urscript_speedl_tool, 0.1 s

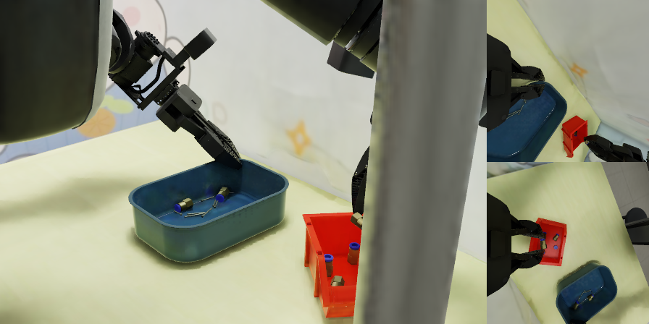R 163 398 709, -31 95 -6, -26 -2 97, 30. L -12 439 974, 71 70 -12, -8 -8 -99, 6. Camera 498, 0 41 91, 100 0 0

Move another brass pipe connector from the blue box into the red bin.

speedl(in_tool([0.004, 0.013, 0.006, 0.00, 0.00, 0.00]), a=5) # right
rq_move(255) # right
speedl(in_tool([0.000, 0.000, 0.000, 0.00, 0.00, 0.00]), a=5) # left
rq_move(252) # left
